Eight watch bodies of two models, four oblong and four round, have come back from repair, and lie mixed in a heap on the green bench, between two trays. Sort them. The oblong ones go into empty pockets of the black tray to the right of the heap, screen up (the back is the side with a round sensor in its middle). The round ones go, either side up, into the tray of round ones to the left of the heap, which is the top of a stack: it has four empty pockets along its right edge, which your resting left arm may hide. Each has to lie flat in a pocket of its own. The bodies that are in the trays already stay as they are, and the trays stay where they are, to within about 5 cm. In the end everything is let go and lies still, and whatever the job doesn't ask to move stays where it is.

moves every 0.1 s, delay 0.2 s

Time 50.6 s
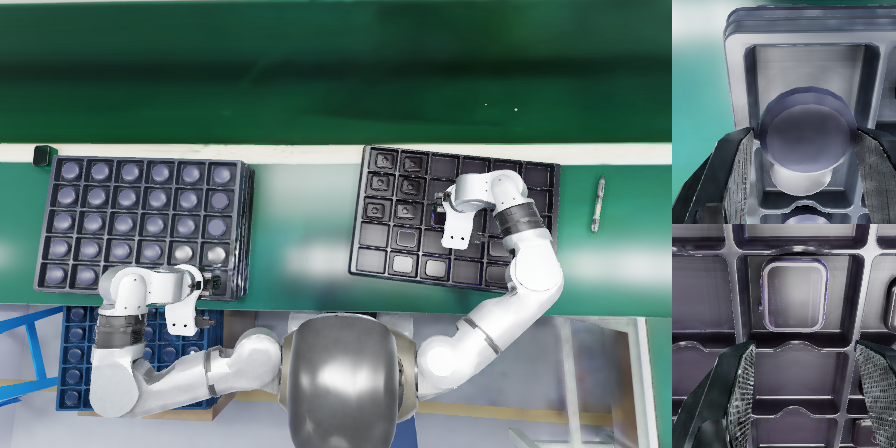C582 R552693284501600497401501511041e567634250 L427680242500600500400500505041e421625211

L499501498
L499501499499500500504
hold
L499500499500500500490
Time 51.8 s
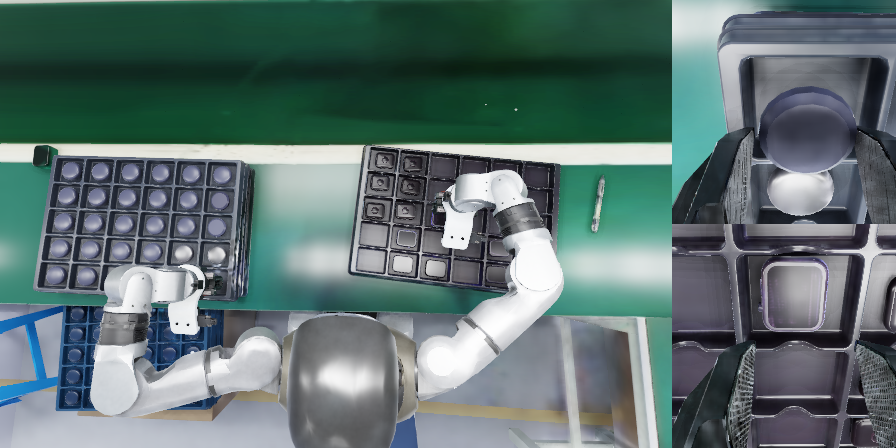C582 R552693284501600497401501511041e567634250 L426685242500600498400500503041e421626211

L500505500
L500501501500501500514
hold
L500494501500501500496
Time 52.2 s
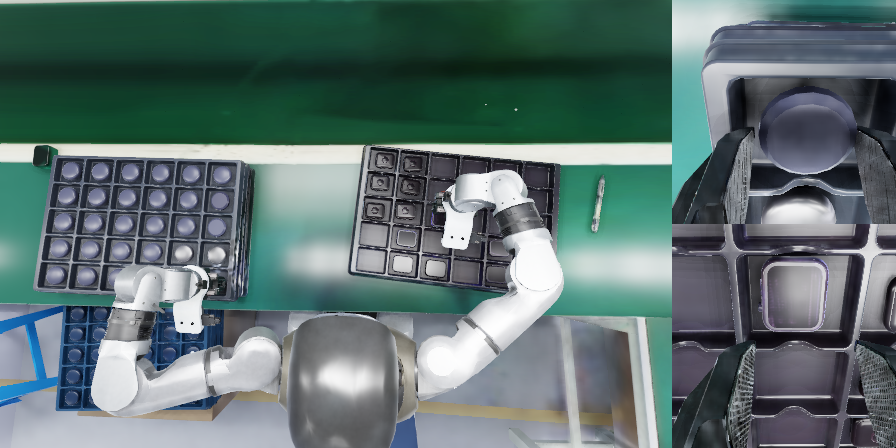C582 R552693284501600497401501511041e567634250 L426688241500600497400500503044e421627211

L501488500500500500490e502492499
L502482501501500499495e503491499
L502478505
L502477508504501499500
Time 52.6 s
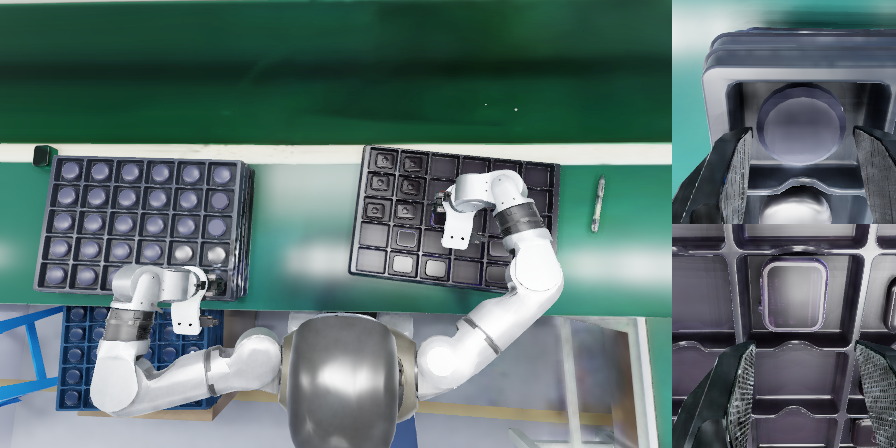C582 R552693284501600497401501511041e567634250 L426686240499600493400499503043e421626211

L501481502
L501489501
L502494502
L501498501
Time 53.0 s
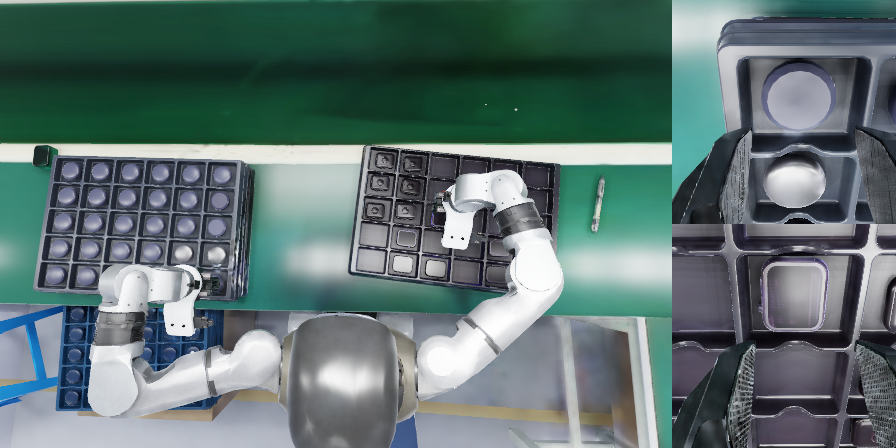C582 R552693284501600497401501511041e567634250 L426680241500600496400500504043e422624211

L501499501
hold
hold
hold
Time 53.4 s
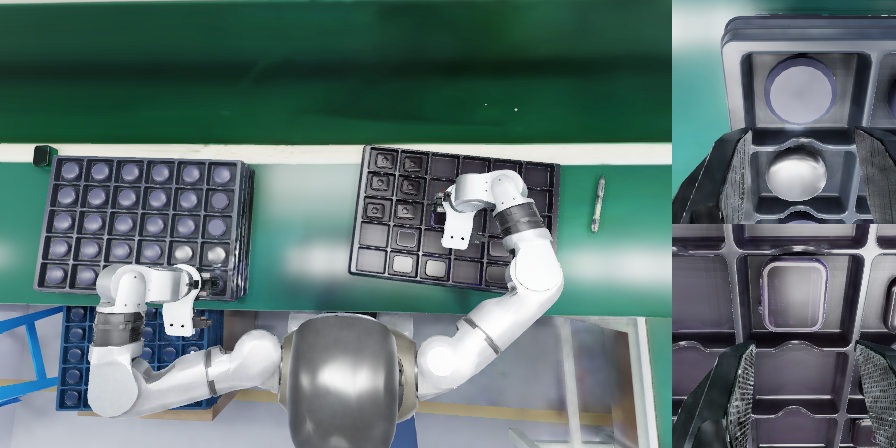C582 R552693284501600497401501511041e567634250 L426679241500600496400500504043e422624211

hold
hold
hold
hold
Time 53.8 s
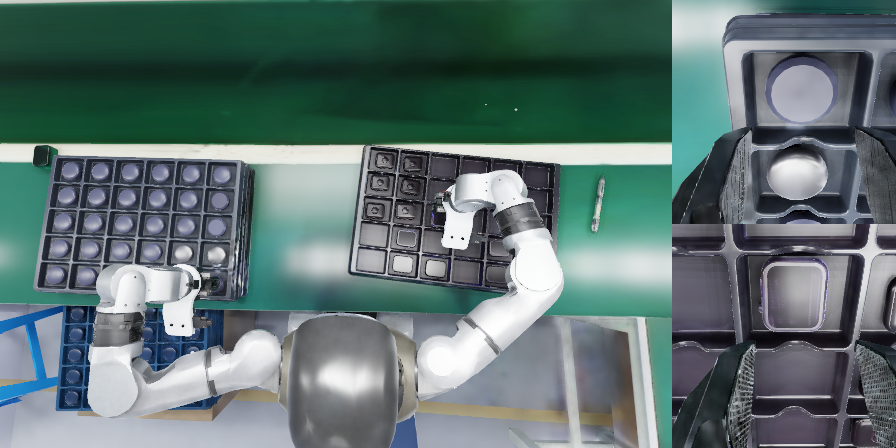C582 R552693284501600497401501511041e567634250 L426679242500600497400500504043e422624211

hold
hold
hold
hold
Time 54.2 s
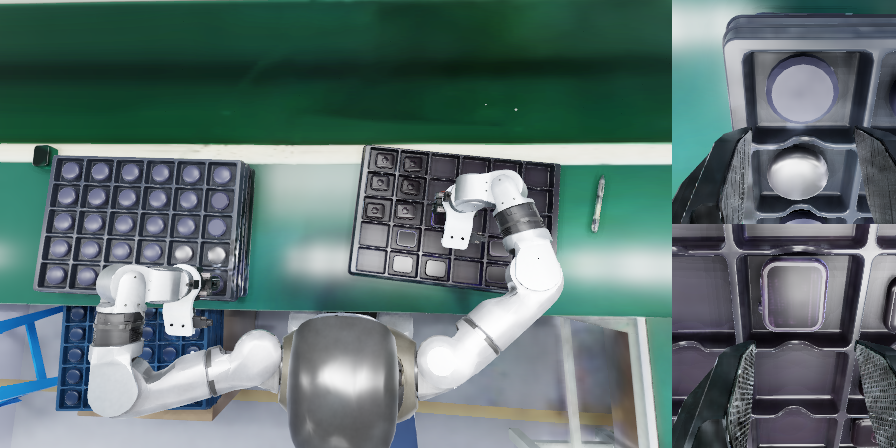C582 R552693284501600497401501511041e567634250 L426679242500600497400500504043e422624211

hold
hold
hold
hold
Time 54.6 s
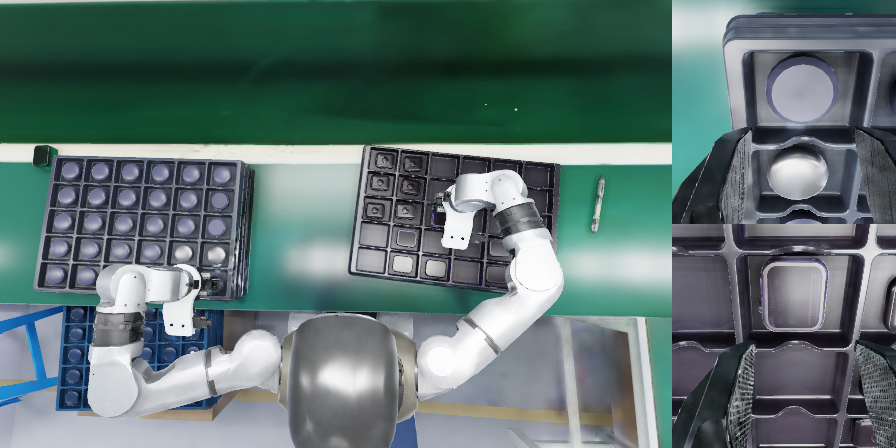C582 R552693284501600497401501511041e567634250 L426679242500600497400500504043e422624211

done
